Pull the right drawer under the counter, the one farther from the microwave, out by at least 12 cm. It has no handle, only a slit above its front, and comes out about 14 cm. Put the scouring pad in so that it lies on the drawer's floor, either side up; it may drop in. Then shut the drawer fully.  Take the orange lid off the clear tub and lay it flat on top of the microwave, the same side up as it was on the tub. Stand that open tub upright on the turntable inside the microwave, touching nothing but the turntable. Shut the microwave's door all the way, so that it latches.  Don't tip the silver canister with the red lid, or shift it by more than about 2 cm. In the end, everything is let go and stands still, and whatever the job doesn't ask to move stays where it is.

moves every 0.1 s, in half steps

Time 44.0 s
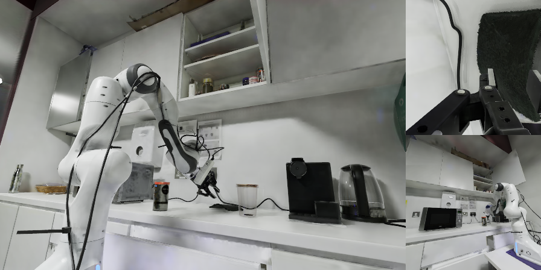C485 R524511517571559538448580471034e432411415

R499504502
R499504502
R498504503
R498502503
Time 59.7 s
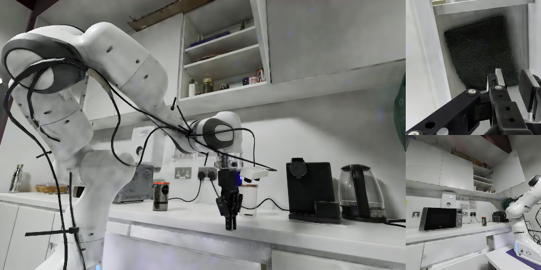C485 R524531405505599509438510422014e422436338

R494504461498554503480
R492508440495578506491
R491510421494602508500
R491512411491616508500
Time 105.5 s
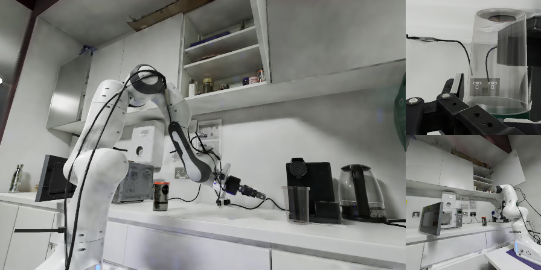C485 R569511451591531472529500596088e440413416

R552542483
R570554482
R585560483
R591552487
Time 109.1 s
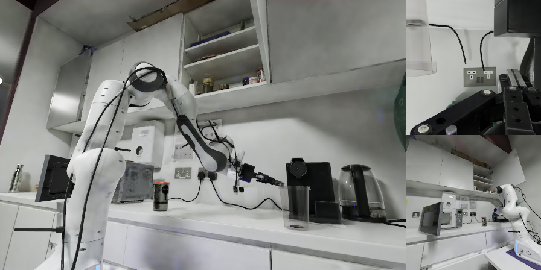C485 R582495449592531477525497597000e440413412

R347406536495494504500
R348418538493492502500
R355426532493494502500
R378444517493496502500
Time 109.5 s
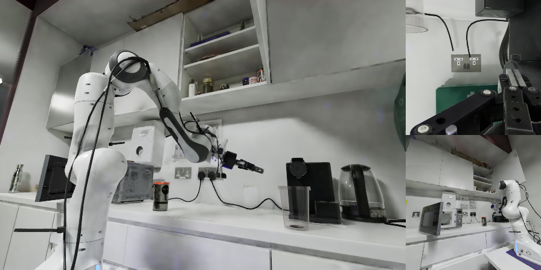C485 R565482459594531483519497598000e427409402

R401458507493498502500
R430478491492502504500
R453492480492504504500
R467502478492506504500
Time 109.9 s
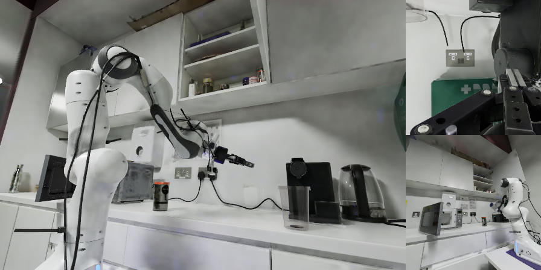C485 R558478461594531485516497599000e421408396

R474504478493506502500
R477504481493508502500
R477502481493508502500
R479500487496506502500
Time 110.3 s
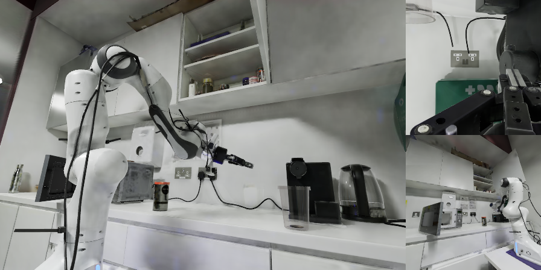C485 R557478460593531483518499598000e421408395

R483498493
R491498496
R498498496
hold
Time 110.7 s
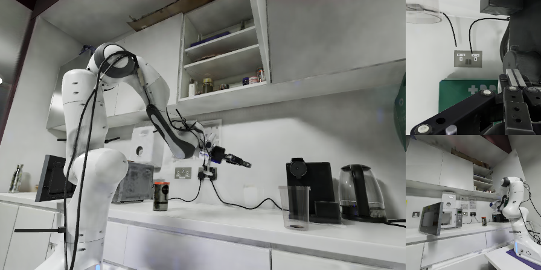C485 R554478458593531482519500598000e419409394

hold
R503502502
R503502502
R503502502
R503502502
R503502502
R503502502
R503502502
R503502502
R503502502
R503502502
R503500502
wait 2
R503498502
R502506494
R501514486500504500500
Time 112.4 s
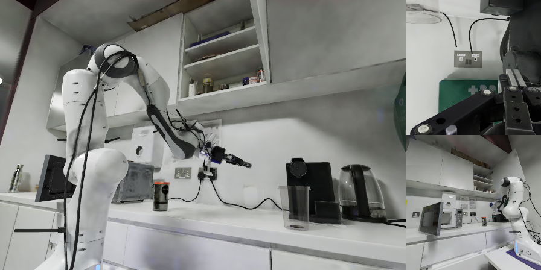C485 R555478458593532481520500598000e419409394

R494534464500508500540
R490550443500514500540
R484572421500520500540
R477584406500522500540
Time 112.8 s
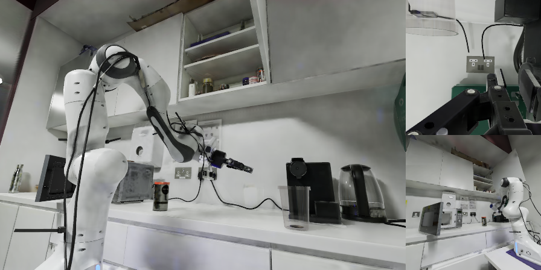C485 R554484453592532476525500597021e420408395

R478590402501522498540
R478590402501522498540
R488586412500518497540
R496584420498514496538
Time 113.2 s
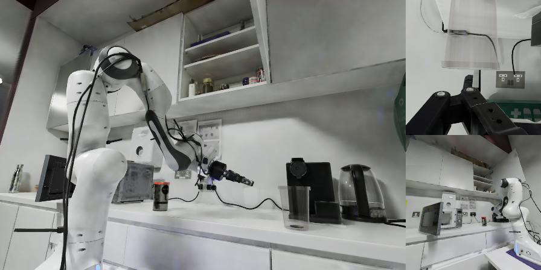C485 R551497440587534465538500593059e422408397

R506576438499510494529
R512570447499506494519
R512552464499502494510
R512536474
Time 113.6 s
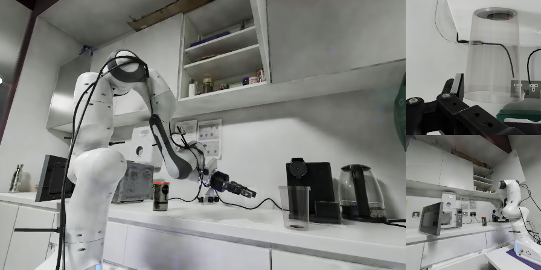C485 R552509431585533459543501590088e427409402

R507518483
R505506489
R505498494
R504496495
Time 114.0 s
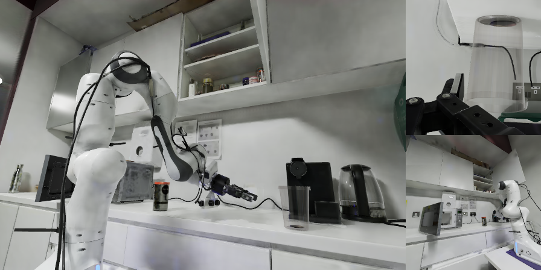C485 R553511430585533459544501590088e429409403

R504494495
R504494495
R502496494
R499500494
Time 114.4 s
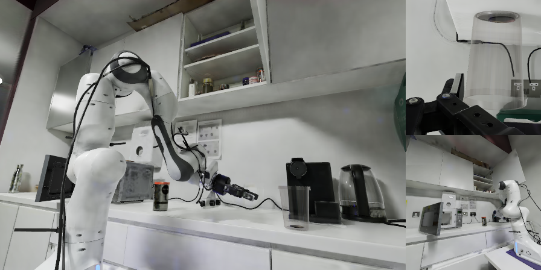C485 R554510430586531460542500591088e429409403

R495502496
R494502498
R496500499
hold
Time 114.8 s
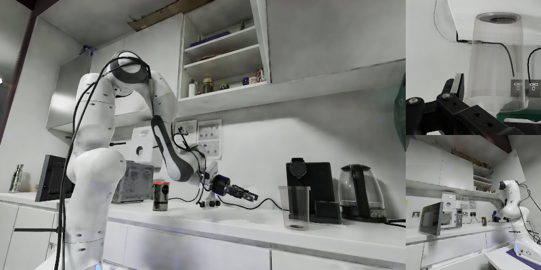C485 R553511430586531460542500591088e429409403

hold
hold
hold
hold
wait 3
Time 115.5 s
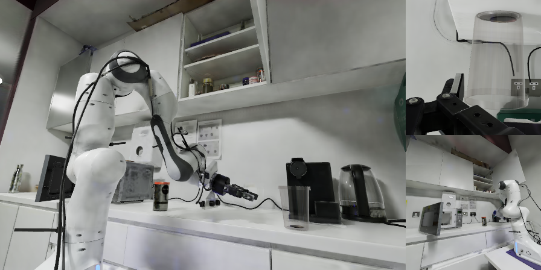C485 R553510430586531460542500591088e429409403

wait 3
R507506498
R515512493
R536524484
R556538474
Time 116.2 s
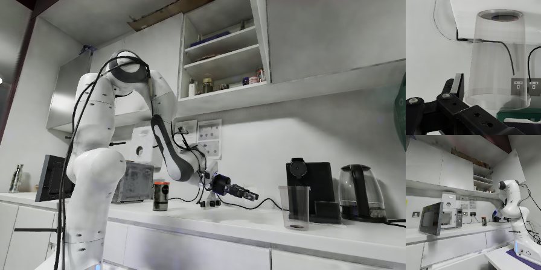C485 R554510429587531460542500591088e429409402

R574550470
R588558471
R591552475
R589546481
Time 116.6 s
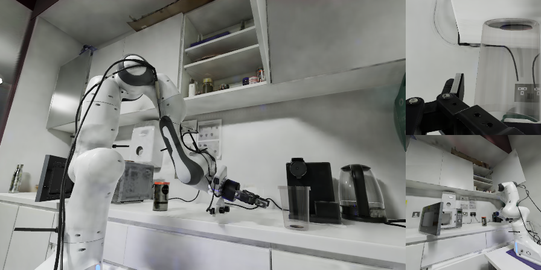C485 R563516422586531460542500591088e436411407

R586536484
R582528486
R579522486
R575518486
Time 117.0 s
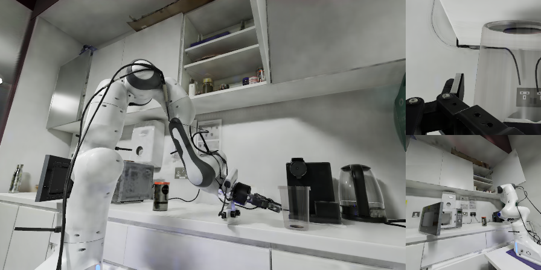C485 R572518418586531460542501591088e443413411

R565518489
R558518493
R546518499
R538518503
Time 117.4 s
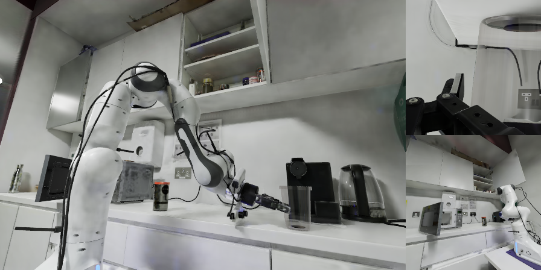C485 R577518416586531459542501591088e446414413

R529516504
R524516505
R521516505
R518516506
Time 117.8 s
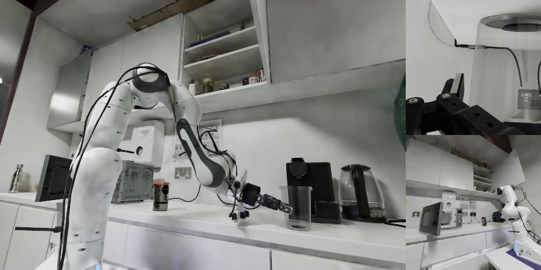C485 R579518416586531460542501591088e447415414

R518516506
R516514505
R512510504502500501460
R508506503502500501460
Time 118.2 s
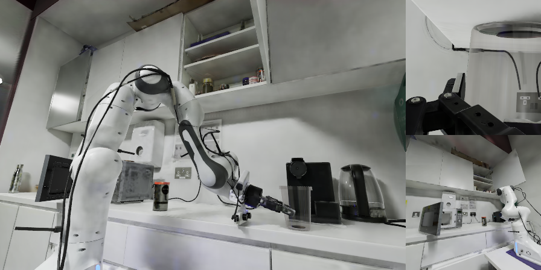C485 R581520416586531460542500591083e449416415

R503500502500500500460
R498500499500500500460
R496500499500502500460
R496500499500502500460
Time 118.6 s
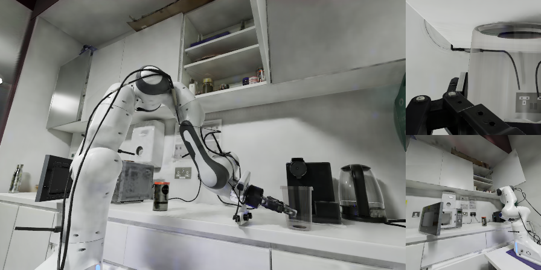C485 R582520417586531460542500591081e449416415

R496496499
R493492500
R488474503
R483456510
R468424524
R456396537
R437376553
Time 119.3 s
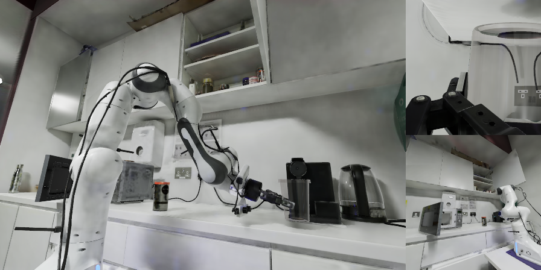C485 R582514419586531460542499591081e447415413

R422366559498500503490
R411374564496496502490
R404386566496494502490
R399400577494490501490
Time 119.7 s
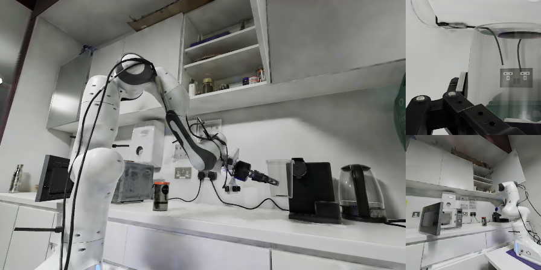C485 R574495433588532465538497593081e433410405

R395410586494486501490
R394416591493484502490
R395418589493484502490
R411434564493490502490
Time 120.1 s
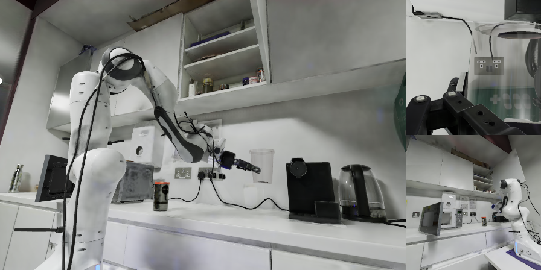C485 R562483449591532475528497596081e424409398

R426448543494494501490
R448470514493498502490
R465484494493502502490
R473492485493504502490
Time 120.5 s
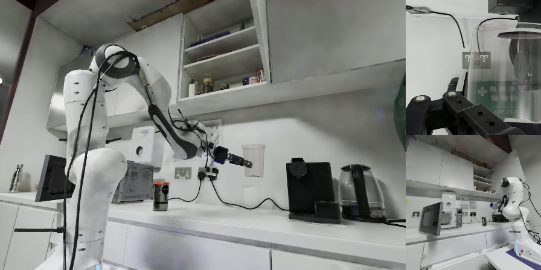C485 R557479455592532478524497597081e420408395

R477496483493506502490
R477496483493506502490
R479494485493506502490
R481494489494504501490
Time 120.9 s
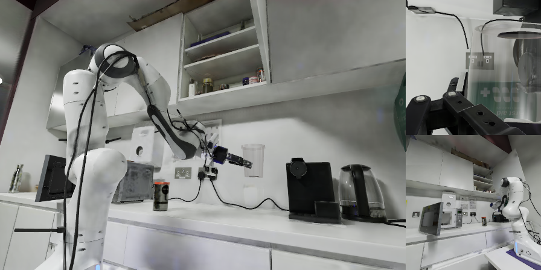C485 R556479453592532476525499597081e419409394

R485494494
R491496496
R497498498
hold
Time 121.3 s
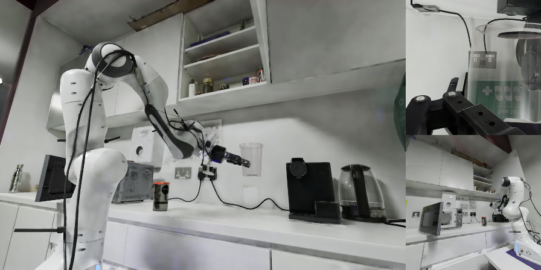C485 R554478453592532475526500597081e418409393

hold
hold
R503502502
R503502502
R503502502
R503502502
R503502502
R503502502
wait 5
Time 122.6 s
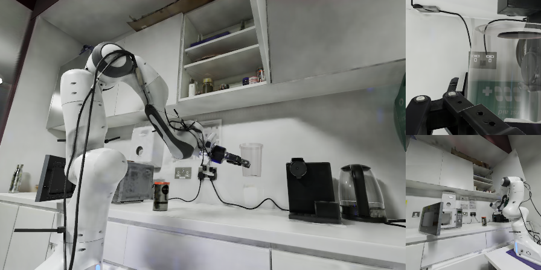C485 R554478453592532475526501597081e418409393

hold
R503498502
R503498502
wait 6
R491498508500496500490
R481498519
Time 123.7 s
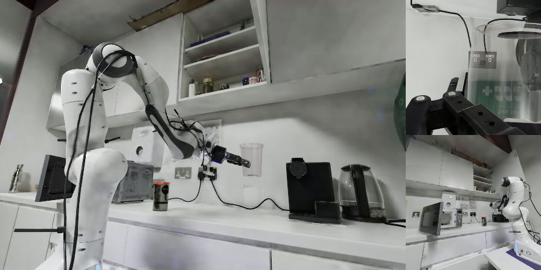C485 R554478453592532475526500597081e418409393

R458496544500486500490
R437494565500480500490
R405490592502472501490
R380490610502466501490
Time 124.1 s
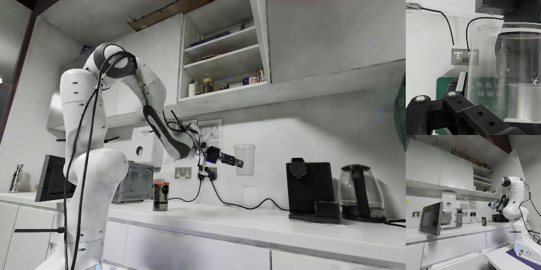C485 R549477462593531482519501598081e418409393

R360488620502460501490
R350488623500458503490
R348488622500456503490
R351488622498456503490
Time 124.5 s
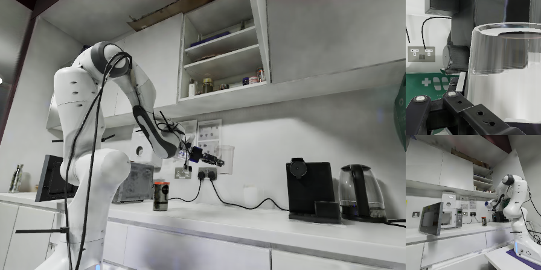C485 R527475487595530504496499600081e413409389

R351490619498456503490
R352492614496456502490
R344498604496456502490
R337502594494456501490
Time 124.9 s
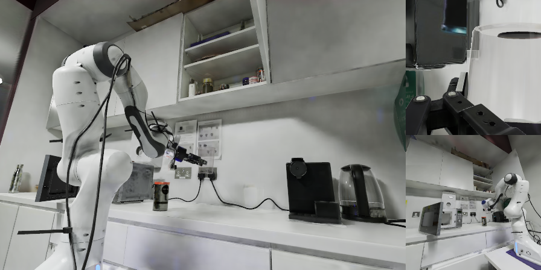C485 R505474507592530526474498596081e411410387

R327508577494456501490
R321512565494456501490
R315514553494456501490
R314516547494456501490
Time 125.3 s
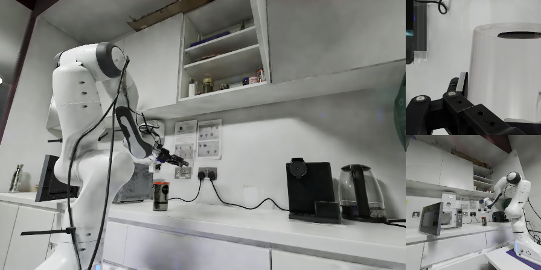C485 R478475521584531545453499588081e410410385

R314516544497454500490
R314516544497454500490
R314520537497456500490
R315524533497458500490
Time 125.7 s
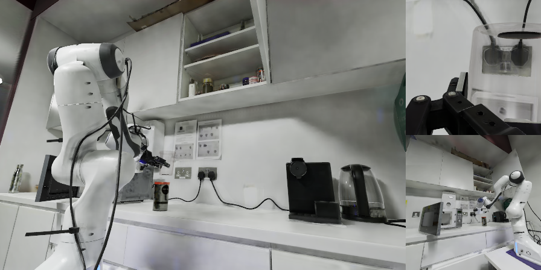C485 R450477531571531563434500575081e409411383

R314532520500460500490
R316540511499462502490
R315550498499464502490
R317556490497466500490
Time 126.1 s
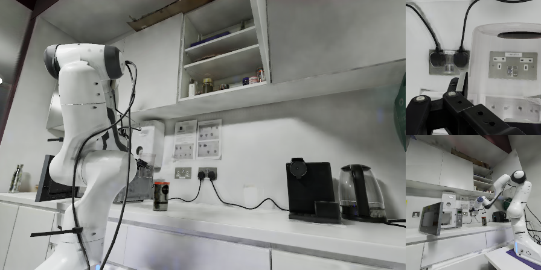C485 R424481534559531575422499562081e409411383

R319560484497466500490
R321562480498468499490
R324560480498470499490
R324558483500470497490
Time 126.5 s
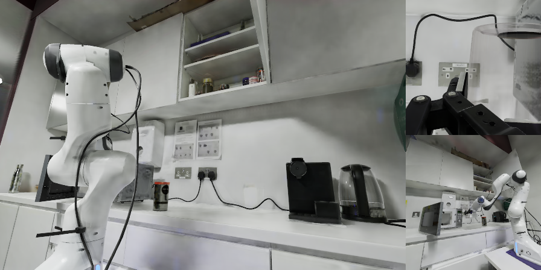C485 R391491531542532585411499545081e408410386

R328552495501472498490
R330546512501472498490
R341538537501474498490
R349536560501476498490
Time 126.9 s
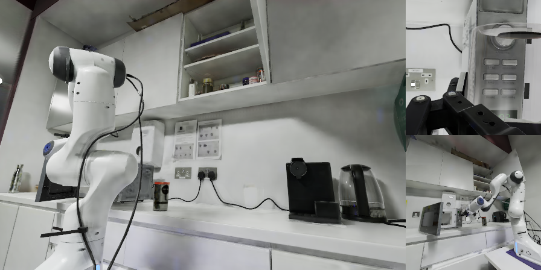C485 R366496530530532590405499531081e406410395

R363530588501480498490
R371528609501482498490
R378526619498484499490
R382526624498484499490
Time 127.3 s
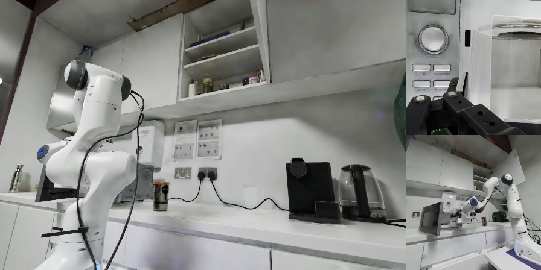C485 R349498541522531592403499523081e405411413

R396524612498486496490
R407520600498488496490
R429514577499490494490
R446508557501492496490
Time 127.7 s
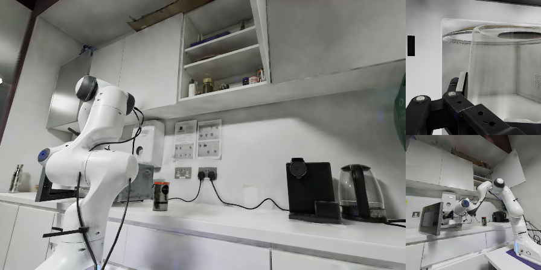C485 R335502555516533593402497518081e403417432

R467502535502494494490
R483496520503496492490
R492494511503496492490
R495490506503496492490
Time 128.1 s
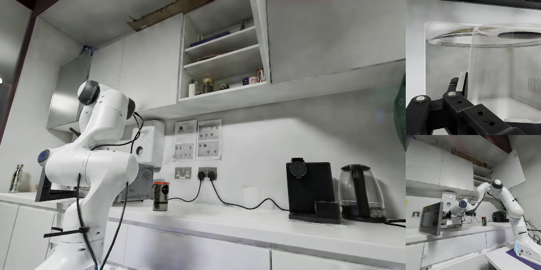C485 R332503558515534593402497517081e403419437

R499490504503496492490
R499492504503496492490
R500494503503498492490
R502496501
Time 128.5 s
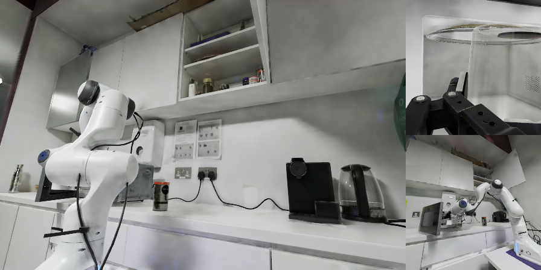C485 R332502559515532593401499516081e403419437

hold
hold
hold
hold
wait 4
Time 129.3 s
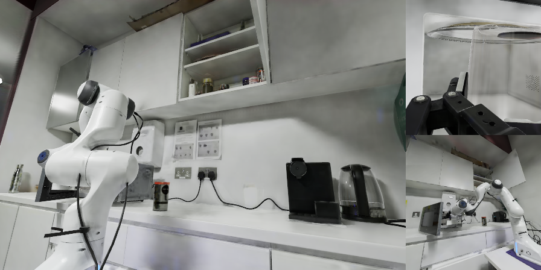C485 R332502559516532594401501516081e403420437

R501500513
R504500525
R509500562
R511500593
R512504618
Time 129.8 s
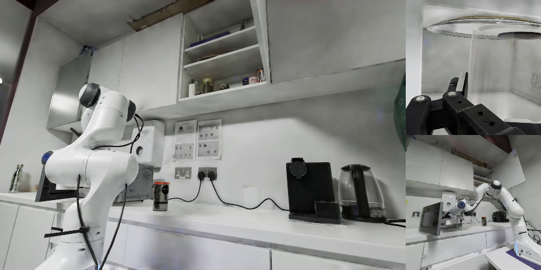C485 R334500566517530594402501517081e403422441

R512508633
R511512644495496504490
R509512650494496505490
R509510653494494505490
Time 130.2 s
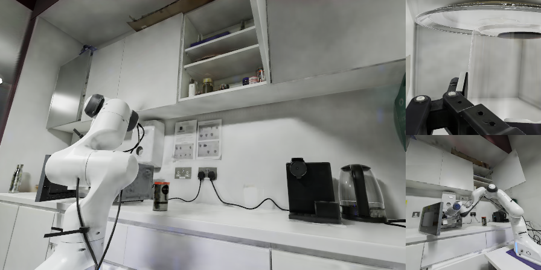C485 R338501585518530594402502518081e403429451

R508510655496494505490
R504512640496494505490
R503514624496496505490
R497518595496496505490
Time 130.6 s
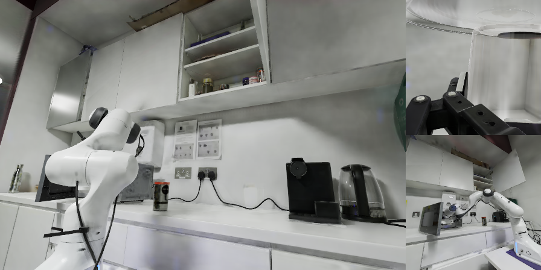C485 R341502601518531594402502518081e404439461

R493520574498496506490
R489520549498496506490
R489520532499496504490
R487516521499496504490
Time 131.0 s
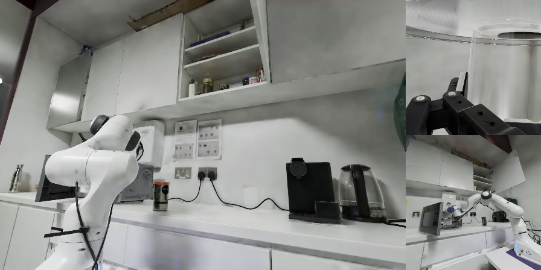C485 R341506609518532593402502518081e403446466

R489512515499496504490
R493506512499496504490
R496506509499496504490
R497506508499496504514
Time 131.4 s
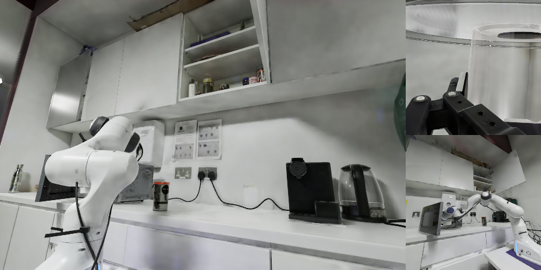C485 R340507610517531593402502517081e402447467

R498506506499496504507
R498506506499496504507
R498506506499496504500
R496502505498496506500
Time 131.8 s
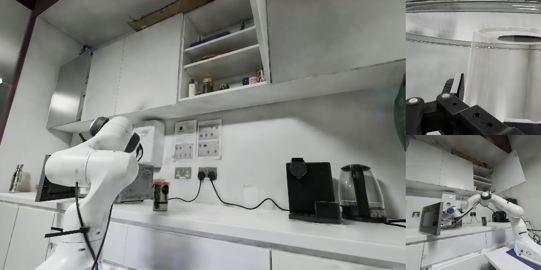C485 R340508610516531594401502517088e402448467

R498500506499498504500
R499498504
hold
hold
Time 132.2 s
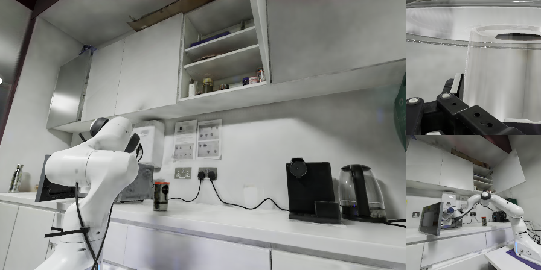C485 R340508611515531594401501516088e402448467

hold
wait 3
R500500493
R499500487
R497498473
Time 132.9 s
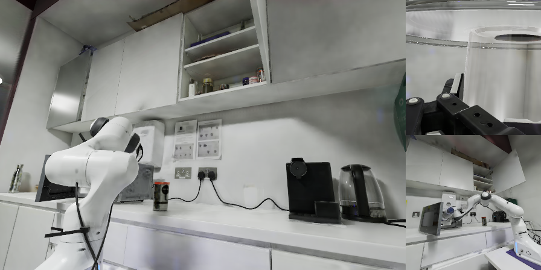C485 R340508611515532594401500516088e402448467

R495498456
R490496428
R488488402
R488478367
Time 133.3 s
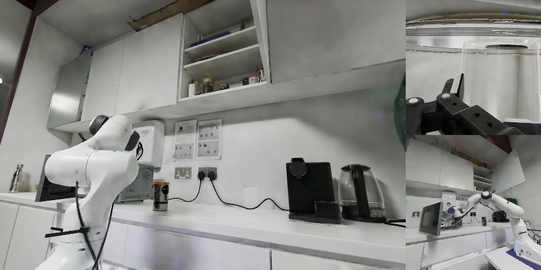C485 R336510605513533593401499514088e402444465

R493468341
R498464317504504495500
R504462302502506494500
R515464290502508494460
